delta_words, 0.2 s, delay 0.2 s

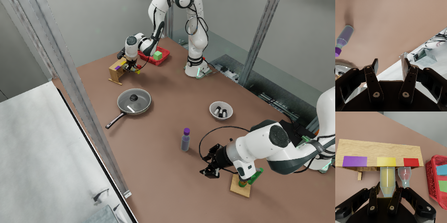R -303 1005 1321, -19 92 34, 52 -20 83, 51. L 152 781 365, -49 86 14, -29 -1 -96, 59. Camera 1100, 0 76 65, 100 0 0

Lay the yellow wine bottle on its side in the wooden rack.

R left 34 down 10 away 14 ccw 1 tipright 1 close 40 L right 0 close 1
